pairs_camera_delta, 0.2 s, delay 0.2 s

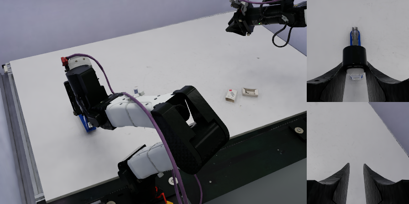R 265 -266 1118, -77 -8 63, 34 -89 30, 25. L -205 -7 943, -38 -29 88, 90 -31 29, 30. Camera 755, 0 -74 -67

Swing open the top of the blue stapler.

R: position x=+0 y=-2 z=+0 rotation rx=+0.6 ry=+0.1 rz=-0.3 grip=+1 | L: position x=-3 y=+12 z=+2 rotation rx=-2.1 ry=-1.2 rz=-0.3 grip=-30
